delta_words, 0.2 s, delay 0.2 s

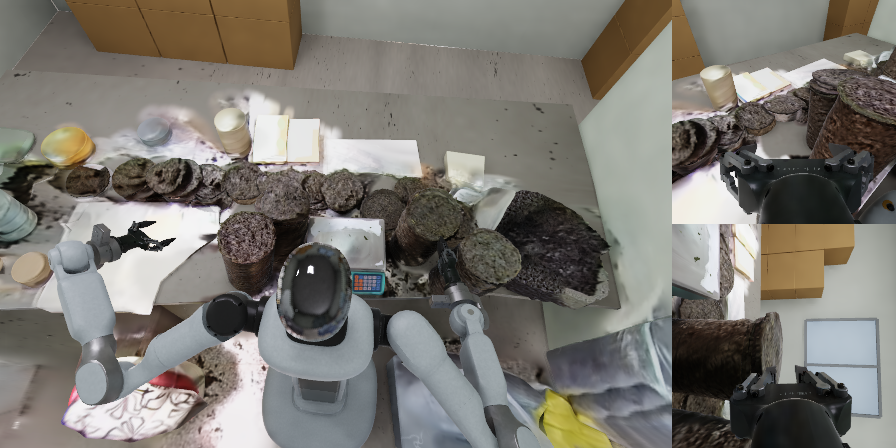R 388 1116 521, -8 19 98, 0 -98 19, 27. L -558 1114 555, 49 60 63, 80 -1 -61, 102. Camera 1540, 2 89 46, 100 -2 0

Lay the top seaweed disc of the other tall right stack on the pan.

R left 4 down 29 near 19 tipaway 7 tipleft 1 close 1
